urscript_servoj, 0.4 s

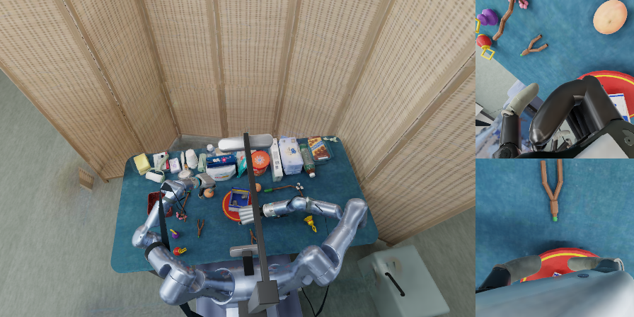R joints 41 -78 46 -102 -48 -24 -102, 294 -37 128, 5 -5 -100, -15 99 -6, 28, tips -9 92 119, -23 122 145, -32 80 99, -43 85 79, -59 88 69. L joints -43 -93 -93 -87 -67 69 -158, 428 167 169, -45 -5 -89, 69 -65 -31, 43, tips 15 89 125, 33 131 145, 27 81 76, 46 85 70, 60 86 57. Camera -117 35 1324, 54 -3 -84, -8 -100 -2
servoj([0.7080, -1.3665, 0.8053, -1.7866, -0.8374, -0.4128, -1.7836]) # right
rq_move(186) # right
set_thumb([-0.009, 0.092, 0.119]) # right
set_index([-0.023, 0.122, 0.145]) # right
set_middle([-0.032, 0.080, 0.099]) # right
set_ring([-0.043, 0.085, 0.079]) # right
set_little([-0.059, 0.088, 0.069]) # right
servoj([-0.7420, -1.6184, -1.6306, -1.5133, -1.1759, 1.2067, -2.7506]) # left
rq_move(150) # left
set_thumb([0.015, 0.089, 0.125]) # left
set_index([0.033, 0.131, 0.145]) # left
set_middle([0.027, 0.081, 0.076]) # left
set_ring([0.046, 0.085, 0.070]) # left
set_little([0.060, 0.086, 0.057]) # left

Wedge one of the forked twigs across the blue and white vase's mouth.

servoj([0.5339, -1.5396, 0.8359, -1.6769, -0.8409, -0.5601, -2.0094]) # right
rq_move(192) # right
rq_move(135) # left
set_thumb([0.015, 0.090, 0.124]) # left
